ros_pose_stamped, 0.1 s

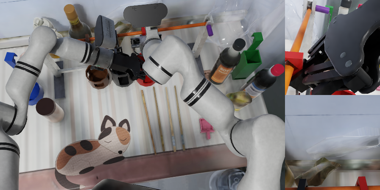R 539 86 211, 59 24 -77, 36 -93 -1, 9. L 460 56 151, 16 -82 -54, -93 -31 19, 6. Camera 137 6 892, 31 7 -95, 21 -98 0
right_pose: {position: {x: 0.5390, y: 0.0864, z: 0.2107}, orientation: {x: -0.924, y: -0.172, z: -0.334, w: 0.066}}
right_gripper: {position: 0.0095}
left_pose: {position: {x: 0.4603, y: 0.0556, z: 0.1509}, orientation: {x: 0.738, y: -0.476, z: 0.333, w: 0.344}}
left_gripper: {position: 0.0064}

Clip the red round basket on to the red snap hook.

right_pose: {position: {x: 0.5391, y: 0.0865, z: 0.2106}, orientation: {x: -0.925, y: -0.172, z: -0.334, w: 0.066}}
right_gripper: {position: 0.0000}
left_pose: {position: {x: 0.4631, y: 0.0566, z: 0.1520}, orientation: {x: 0.738, y: -0.476, z: 0.332, w: 0.345}}
left_gripper: {position: 0.0000}
